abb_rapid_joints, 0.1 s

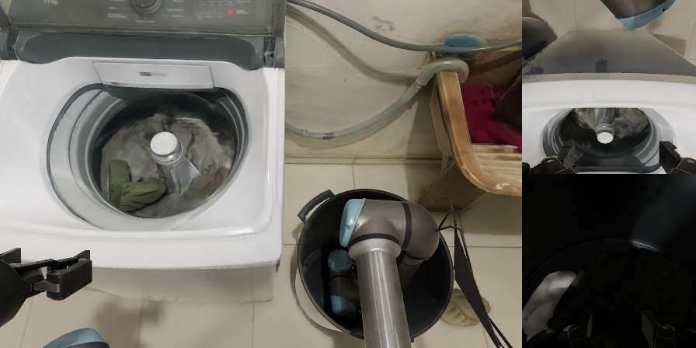R joints 87 15 94 -190 -106 -61, 346 -261 77, -16 -28 -95, -86 50 0, 56. L joints 46 -149 113 -76 -71 -40, 255 358 1079, 48 0 -88, 2 100 1, 88. Camera 158 79 1575, 41 0 -91, 2 -100 0
T_ROB_R: MoveAbsJ [87.0,14.7,94.0,-190.1,-106.5,-61.3], vmax, fine, tool0;
T_ROB_R: g_MoveTo 56.4;
T_ROB_L: MoveAbsJ [45.7,-148.5,112.7,-75.7,-70.8,-39.7], vmax, fine, tool0;
T_ROB_L: g_MoveTo 87.6;

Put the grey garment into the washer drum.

T_ROB_R: MoveAbsJ [86.8,15.2,93.4,-189.9,-106.5,-61.4], vmax, fine, tool0;
T_ROB_R: g_MoveTo 56.6;
